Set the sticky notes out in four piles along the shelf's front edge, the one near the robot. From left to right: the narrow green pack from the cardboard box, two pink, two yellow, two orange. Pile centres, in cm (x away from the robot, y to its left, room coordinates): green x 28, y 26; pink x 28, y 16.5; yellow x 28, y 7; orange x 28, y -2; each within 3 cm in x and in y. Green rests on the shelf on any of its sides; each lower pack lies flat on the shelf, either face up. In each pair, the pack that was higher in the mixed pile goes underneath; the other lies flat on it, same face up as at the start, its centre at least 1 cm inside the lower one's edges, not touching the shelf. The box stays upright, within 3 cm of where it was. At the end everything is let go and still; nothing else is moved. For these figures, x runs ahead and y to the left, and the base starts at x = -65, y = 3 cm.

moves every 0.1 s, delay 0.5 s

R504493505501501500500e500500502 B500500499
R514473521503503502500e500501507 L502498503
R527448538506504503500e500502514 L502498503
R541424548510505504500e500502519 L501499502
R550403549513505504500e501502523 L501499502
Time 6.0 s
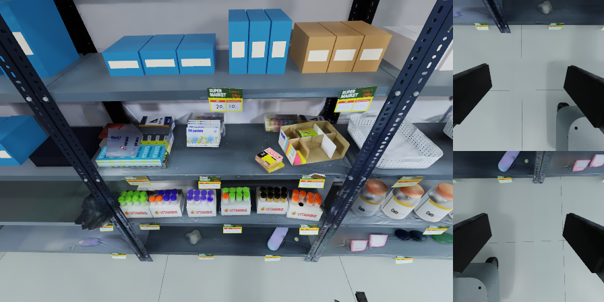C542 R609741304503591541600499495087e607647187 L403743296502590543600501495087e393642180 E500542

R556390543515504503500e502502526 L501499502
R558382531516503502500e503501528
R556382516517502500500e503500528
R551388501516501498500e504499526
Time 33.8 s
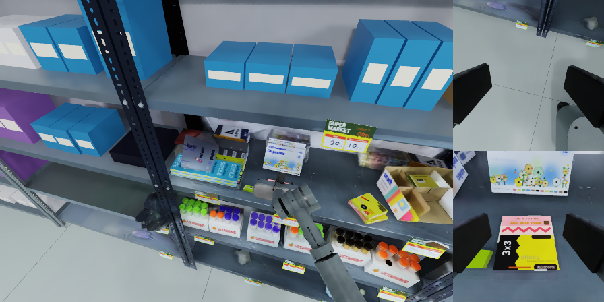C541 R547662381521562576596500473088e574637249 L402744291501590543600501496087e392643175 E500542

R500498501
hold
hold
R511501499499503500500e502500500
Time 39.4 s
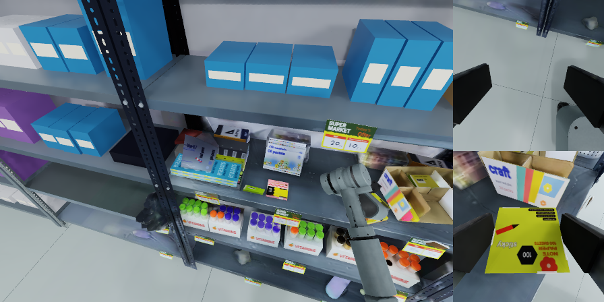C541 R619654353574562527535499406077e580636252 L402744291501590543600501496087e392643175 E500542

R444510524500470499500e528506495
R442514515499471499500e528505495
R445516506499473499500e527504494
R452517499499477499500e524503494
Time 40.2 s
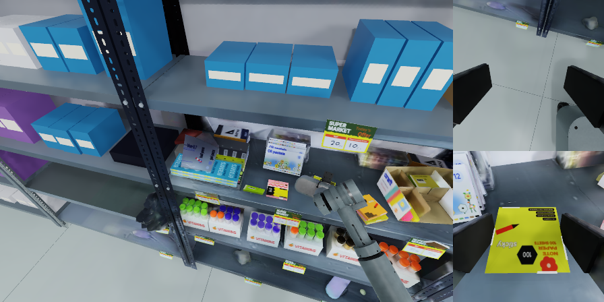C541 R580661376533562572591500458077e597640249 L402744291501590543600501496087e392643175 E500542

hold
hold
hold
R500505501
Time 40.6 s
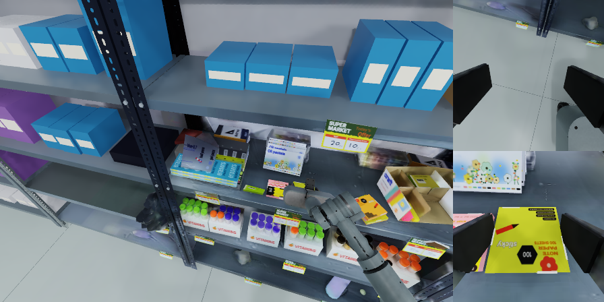C541 R570665374521562575596500473077e603641247 L402744291501590543600501496087e392643175 E500542

R501510502500499501500
R500508500
R501505499e484506488
R500503500e480506487
R498504499
R499501500500500500514
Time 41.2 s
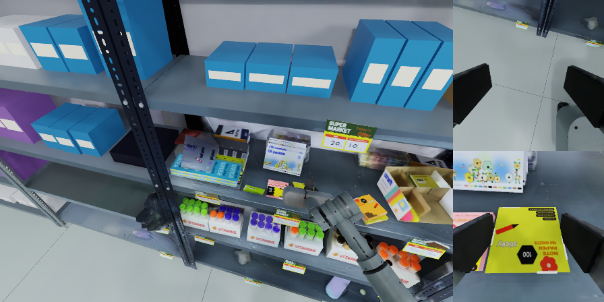C541 R570666375520562576597500474077e602641246 L402744291501590543600501496087e392643175 E500542

R500500500500500500511
hold
hold
hold
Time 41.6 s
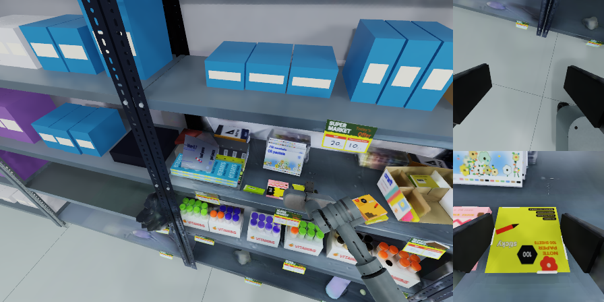C541 R570668374520562576597500474077e599643243 L402744291501590543600501496087e392643175 E500542

hold
R500495500
R500490500
R500488500e486501496
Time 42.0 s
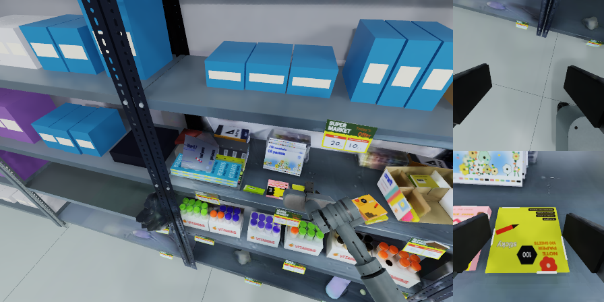C541 R570668374520562576597500474087e598643243 L402744291501590543600501496087e392643175 E500542

R500488500e483502495
R499490499
R499489500
R500488501
R500488501e487500498
R500488500e484500496
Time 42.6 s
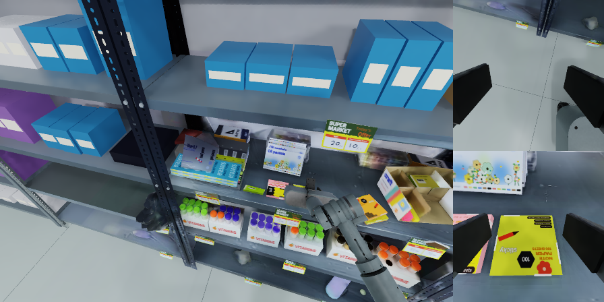C541 R570664375520562576597500474087e596643243 L402744291501590543600501496087e392643175 E500542

R499489499
R499489500
R500488501
R500493500e491500499
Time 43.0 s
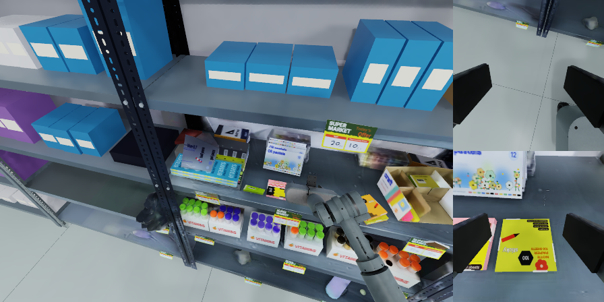C541 R570659375520562576597500474087e593642244 L402744292501590543600501496087e392643175 E500542

R500497500e491500497
hold
hold
hold
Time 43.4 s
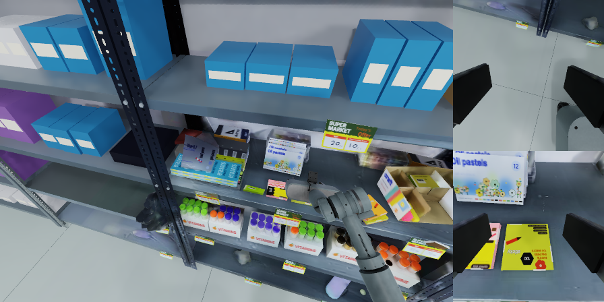C541 R570655374520563575597500474087e589642243 L402744291501590543600501496087e392643175 E500542

R507502500499503500500e499499501
R524507498498511500500e499497506
R545509494496521501500e499495511
R561508488495529500500e498492516
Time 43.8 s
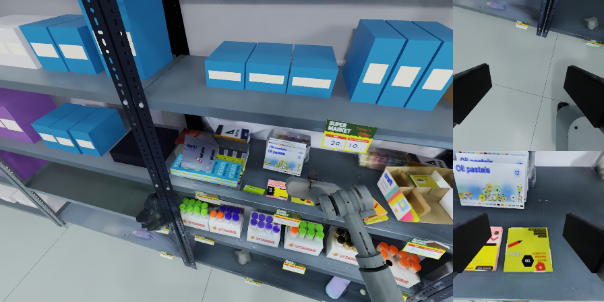C541 R570654375520562576597500474087e588642244 L402744291501590543600501496087e392643175 E500542

R569504482497535499500e498491518
R568498476500537499500e498490518
R563493471502537498500e499490517
R552490471503533497500e499490516
R536489476504525497500e499492512
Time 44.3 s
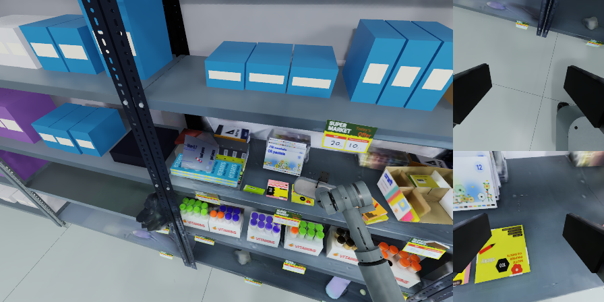C541 R588658370541567562584498446087e587640247 L402744292501590543600501496087e392643175 E500542

R520492485503515498500e499495507
R507496495501506499500e499498503
hold
hold
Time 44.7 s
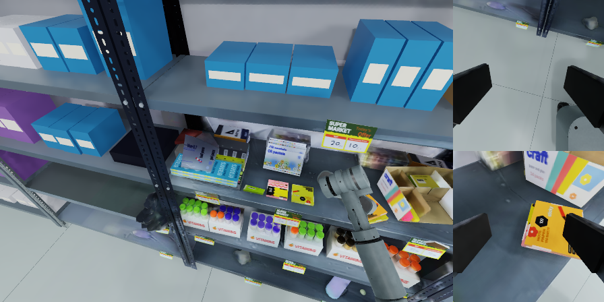C541 R615655357570564532543498410087e587636254 L402744291501590543600501496087e392643175 E500542

hold
hold
R500504501500499500500
R500507501500498500500
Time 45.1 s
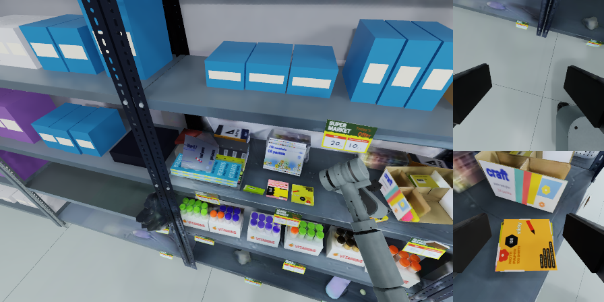C541 R620653353575562524530500405087e587635256 L402744291501590543600501496087e392643175 E500542

R501509500
R501510500e490503493
R500507500e487502493
R498507499
R500507500
R500507500
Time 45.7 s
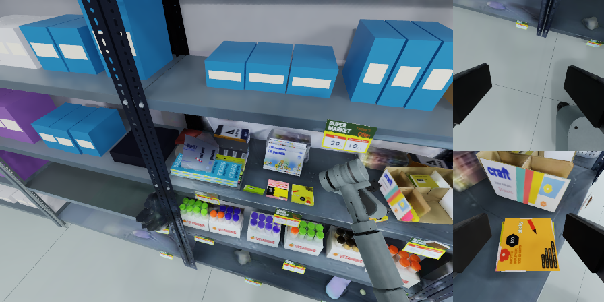C541 R620655354575562525532500405087e586635256 L402744291501590543600501496087e392643175 E500542

R500507499e492501495
R500506499e490501494
R499504499
R500502500
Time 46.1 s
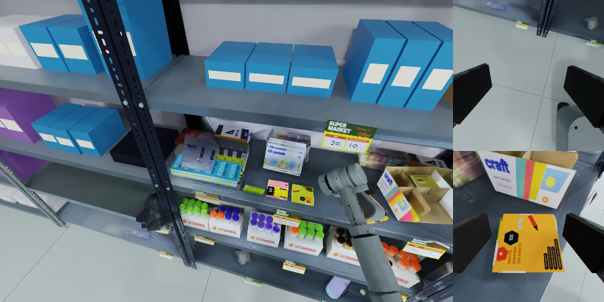C541 R620658354575562525532500405087e583636254 L402744291501590543600501496087e392643175 E500542

R500502500
R500501500500500500495
R500500500500500500495
R500500500500500500491
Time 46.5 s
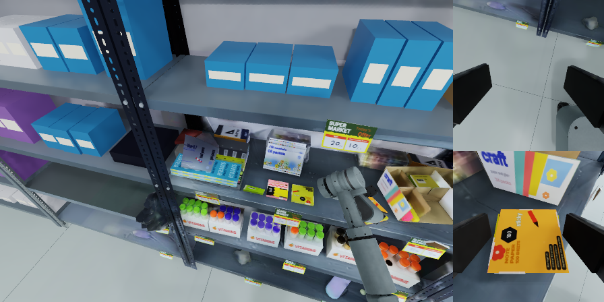C541 R620660354575562525532500405087e581636253 L402744291501590543600501496087e392643175 E500542

R500500500500500500491
R500500500500500500491
R500500500500500500491
R500500500500499500491
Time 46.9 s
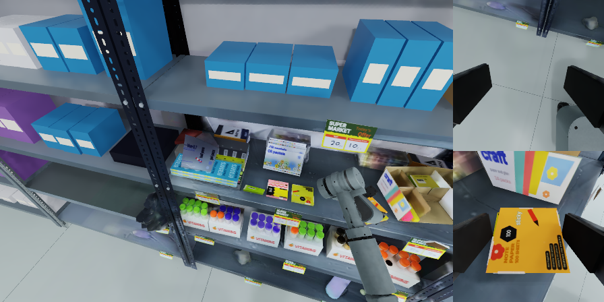C541 R620661354575562525532500405084e581636253 L402744291501590543600501496087e392643175 E500542

R500500500500500500495
R500500500500500500495
R500498500500500500495
R500496500500500500505
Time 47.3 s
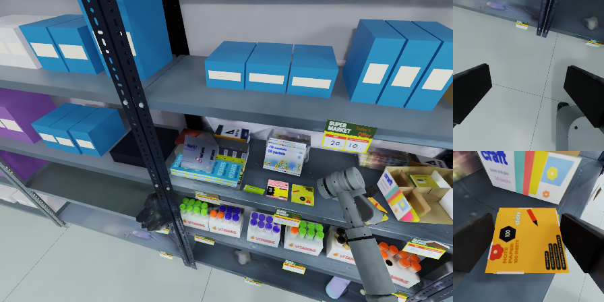C541 R620661354575562525532500405077e581636252 L402744291501590543600501496087e392643175 E500542

R499493501e492499499
R500491500e491498500
R499492499
R500491500
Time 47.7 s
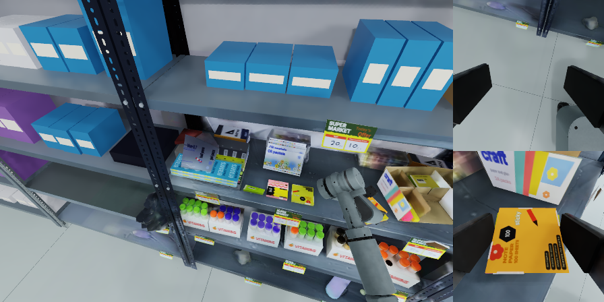C541 R621661354575561525532500405077e581636252 L402744291501590543600501496087e392643175 E500542

R500494501
R500498501
hold
hold
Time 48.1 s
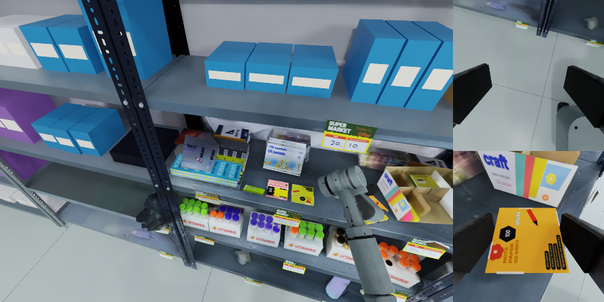C541 R620658353575562525532500405077e579636253 L402744291501590543600501496087e392643175 E500542

R500500502500498501500e502501499
R499502507500494501500e509504497
R496503514500488501500e518507494
R494503519500482501500e527510491
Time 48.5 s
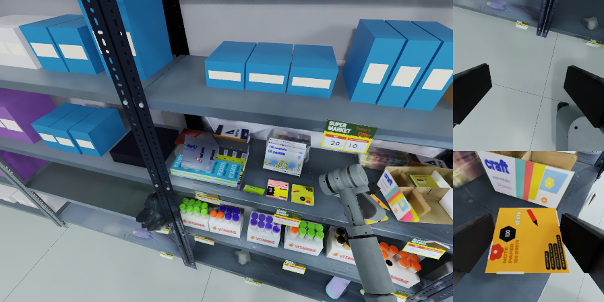C541 R620657353575562525532500405077e580636253 L402744291501590543600501496087e392643175 E500542

R489502520501478501500e533511488
R483501518501474501500e537511485
R476501514500472500500e539510483
R470501509500472498500e540508483
R466501503501472498500e539506482
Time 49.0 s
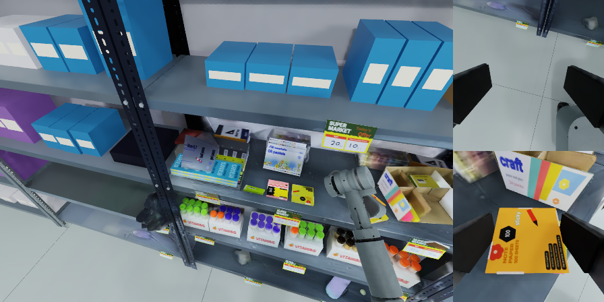C541 R618657360567564538548501412077e586638250 L402744291501590543600501496087e392643175 E500542

R465501496501474498500e535504481
R468502491500479498500e529502484
R475502491500484499500e523501489
R485501493500490500500e514500493
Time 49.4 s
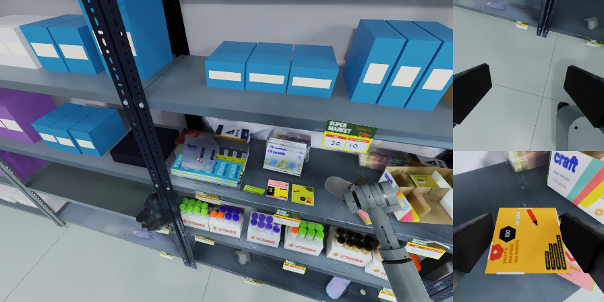C541 R607658367546563563580501440077e601642243 L402744292501590543600501496087e392643175 E500542

R496501497500497500500e505500497
hold
hold
hold
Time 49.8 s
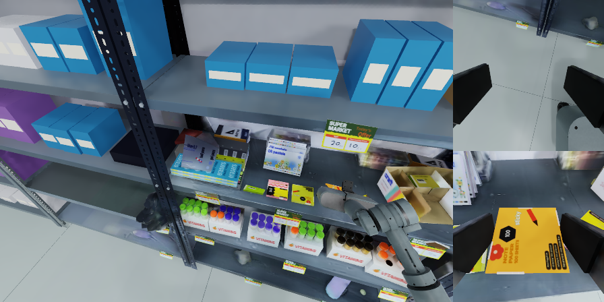C541 R593658365523562575596500470077e613643237 L402744292501590543600501496087e392643175 E500542

hold
R500504500
R500508500
R501510500
R501511500
R500511500e491504493
R500510500e490504493
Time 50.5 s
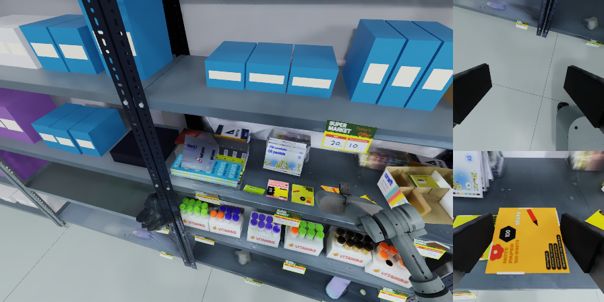C541 R591658364521562576596500474077e616644235 L402744292501590543600501496087e392643175 E500542

R499511499
R500511500
R500508500
R500505499
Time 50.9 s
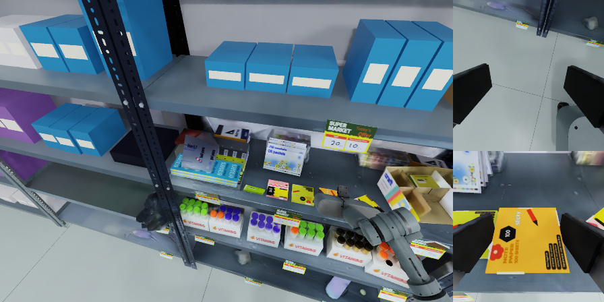C541 R591663365521562576596500474077e615644233 L402744292501590543600501496087e392643175 E500542

R500503500
R501502500
R500501500500500499514e494502498
R500500500500500499511e493502498
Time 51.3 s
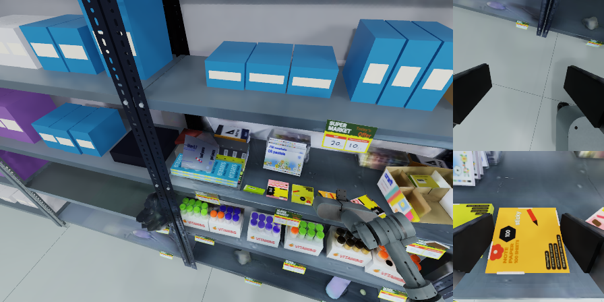C541 R592667365521562576596500473077e614645231 L402744292501590543600501496087e392643175 E500542

hold
hold
hold
hold
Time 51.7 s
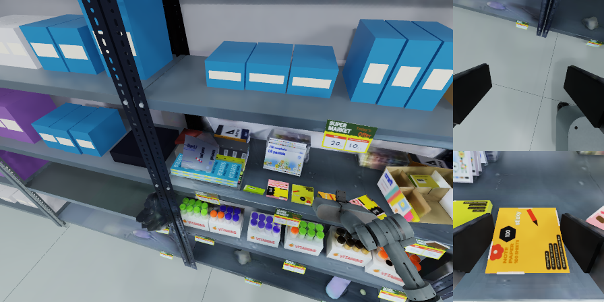C541 R591668364521562576596499474084e613645230 L402744292501590543600501496087e392643176 E500542

R500496500
R500491500
R500490500
R499490500
R500489501
R500489501
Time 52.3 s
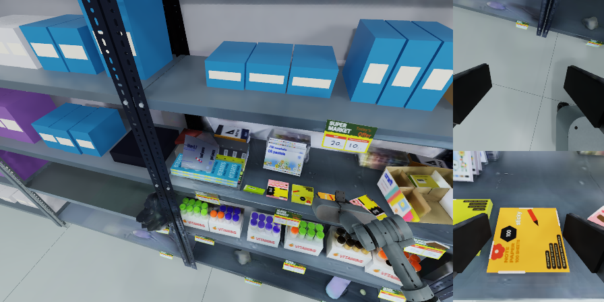C541 R592668364521562575596499474088e612646230 L402744292501590543600501496087e392643175 E500542

R500490500
R500490500e492501501
R500494500e492501500
hold
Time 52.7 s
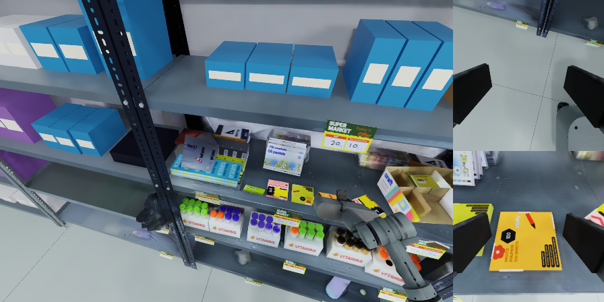C541 R592664364522562575596499473088e612645231 L402744292501590543600501496087e392643175 E500542

hold
hold
R504499503500503500500e495499504
R513498508499511501500e483498512
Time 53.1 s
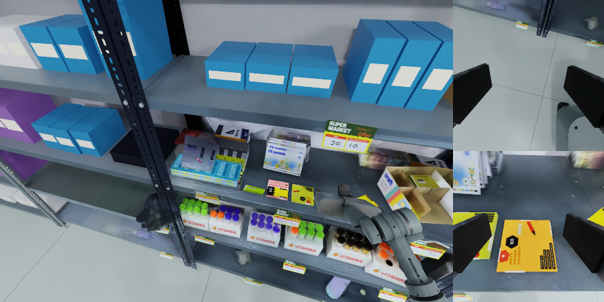C541 R591660365521562576596499474088e610645233 L402744292501590543600501496087e392643175 E500542

R521497510499519501500e470496519
R523492510500523500500e462494523
R520490506501524500500e461491523
R512491502501520501500e466491519
R506493500501512500500e478493512
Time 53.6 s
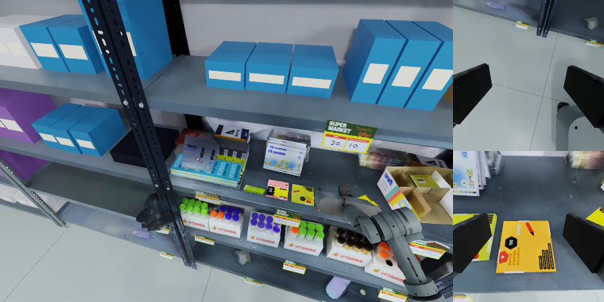C541 R595660365527563573594499466088e606645235 L402744292501590543600501495087e392643176 E500542

R500497501500504500500e491497504
hold
hold
hold
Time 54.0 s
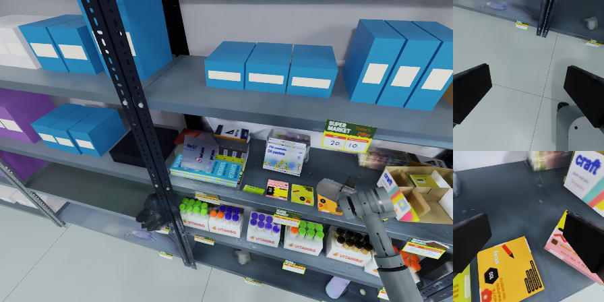C541 R604657367550562560577499436087e594642243 L402744291501590543600501496087e392643175 E500542

hold
R505502497500504500500e500499501
R518505489499513501500e498496507
R530506481499523501500e497493514
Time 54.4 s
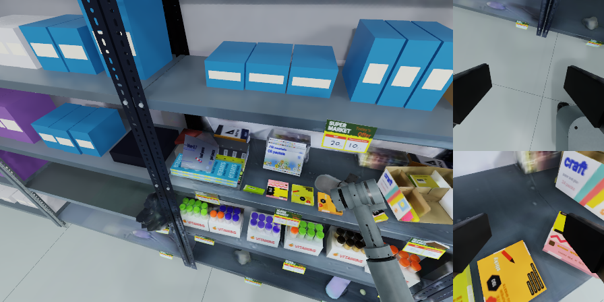C541 R604656368553562558574500433087e589641246 L402744291501590543600501496087e392643175 E500542

R533502476500528500500e496490518
R529498476501525499500e496491516
R517497484501516499500e497494510
R506498494500506499500e498497505
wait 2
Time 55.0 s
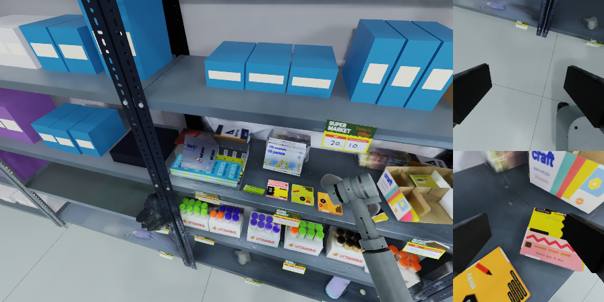C541 R616658359567563538549499413087e588639250 L402744291501590543600501496087e392643175 E500542

hold
hold
R500503501501502500500
R500507501501503500500
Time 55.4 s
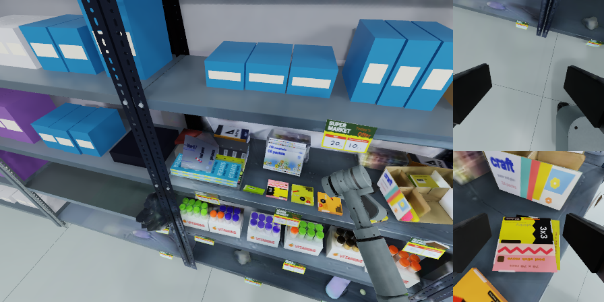C541 R620657355573562529537500407087e587637254 L402744291501590543600501496087e392643175 E500542

R500508500
R500507500e489501496
R500507500e487501495
R498509499
R499505500
R500504500
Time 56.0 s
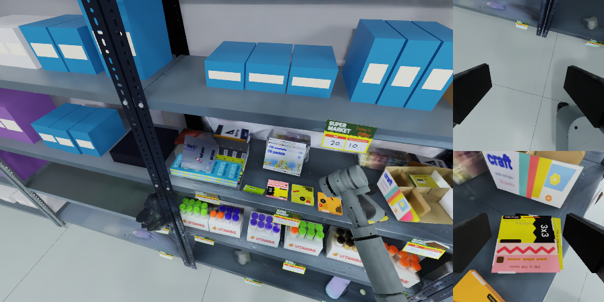C541 R620659355574562527534500406087e586637254 L402744291501590543600501496087e392643175 E500542

R500506499
R500504500e491500497
Re489499497
R499502499
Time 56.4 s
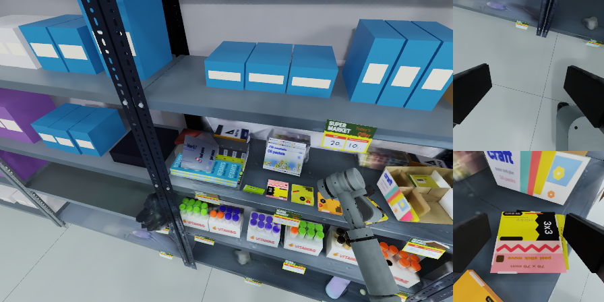C541 R620662355574562528535500406087e583637252 L402744291501590543600501496087e392643175 E500542

R500501499500500500495
R500501500500500500495
R500500500500500500491
R500500500500500500491
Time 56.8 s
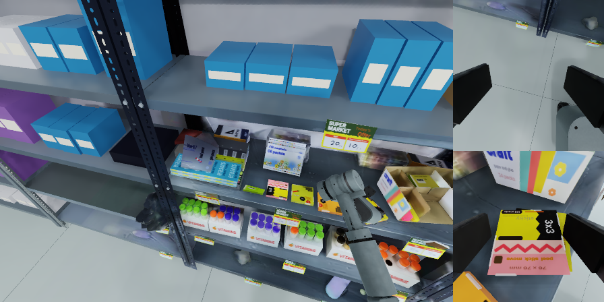C541 R620663355574562528534501406087e582637252 L402744291501590543600501496087e392643175 E500542

R500500500500500500491
R500500500500500500491
R500500500500500500491
R500500500500500500495
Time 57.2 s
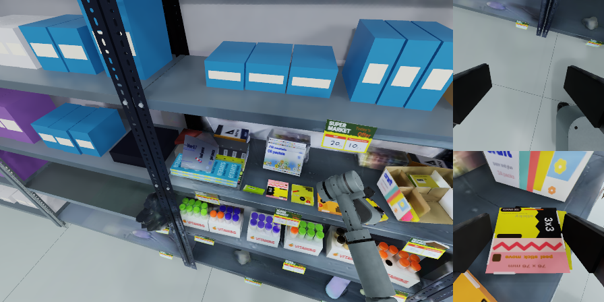C541 R620663355574562527535500406078e581637251 L402744291501590543600501496087e392643175 E500542

R500500500500500500495
R500498500500500500495
R500496500500500500505
R500494500
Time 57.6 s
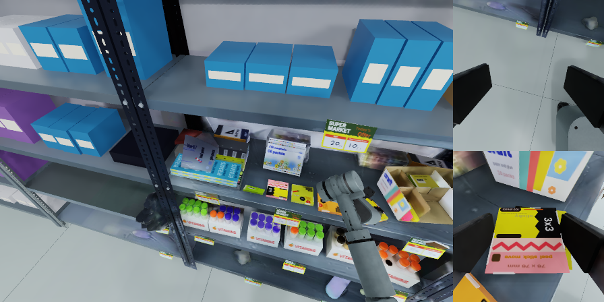C541 R620663355574562527535500406077e581637251 L402744291501590543600501496087e392643175 E500542

R499491501
R500490500
R500490500e492498501
R500495501e492498500
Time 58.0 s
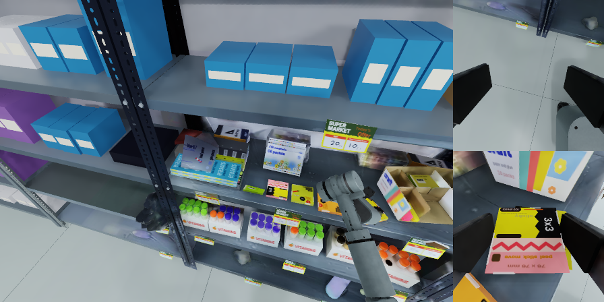C541 R620663355574562527535500406077e581637251 L402744291501590543600501496087e392643175 E500542

hold
hold
hold
R486502509499494501500e499500499
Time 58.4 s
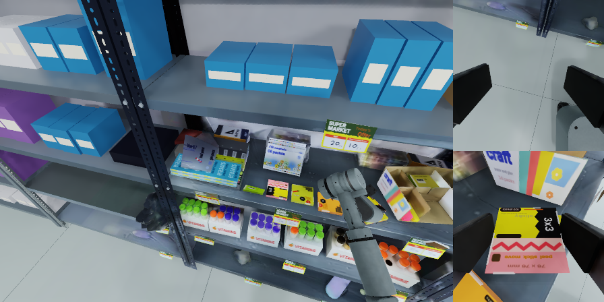C541 R620659355574562527534500406077e580636252 L402744291501590543600501496087e392643175 E500542

R449506532498477501500e496501497
R404509550498460501500e494502495
R371511549499452501500e493503494
R360508536501451500500e492503493
R375504517502459499500e494502494
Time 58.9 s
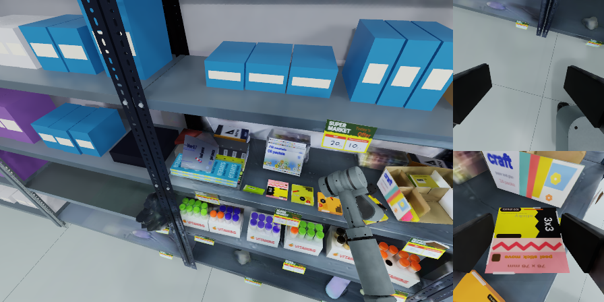C541 R619659356573562529537500407077e578636252 L402744292501590543600501496087e392643176 E500542

R421502504502475500500e496501497
R470501500501491500500e499501498
R496500500
hold
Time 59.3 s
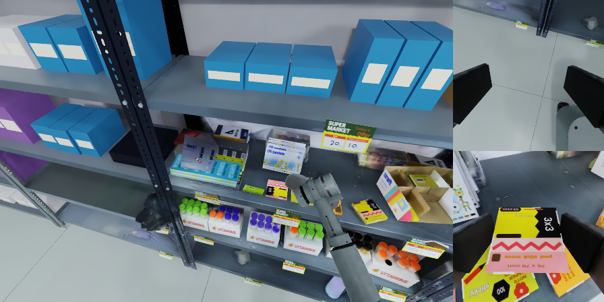C541 R568662379537563569588499453077e576637250 L402744291501590543600501496087e392643175 E500542

hold
hold
R501503500
R501506500
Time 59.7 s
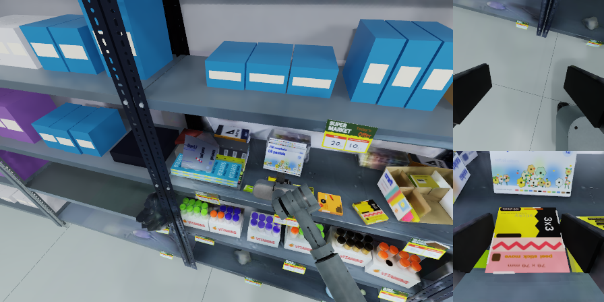C541 R547663381521562576596500474077e575637249 L402744291501590543600501496087e392643175 E500542

R500504500
R500503500
R500504500
R500503500e493501494
R500502500e491500494
